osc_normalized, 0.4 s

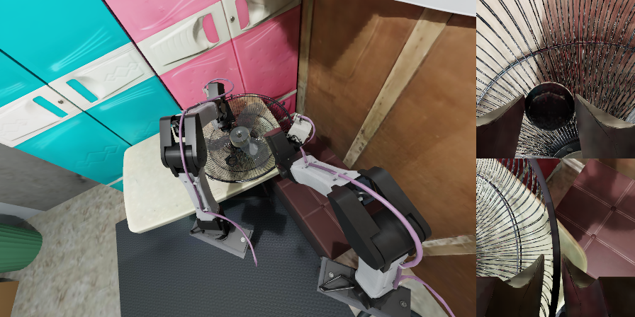R 377 80 66, 82 7 -57, -8 -97 -24, 18. L 441 395 52, 45 38 -81, 64 -77 -1, 52. Camera -7 -12 730, 37 35 -86, 35 -91 -22

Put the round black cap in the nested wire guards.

[0.002, 0.000, -0.005, 0.000, 0.000, 0.000, 1.00, 0.001, 0.001, -0.038, 0.009, 0.006, 0.004, -0.68]
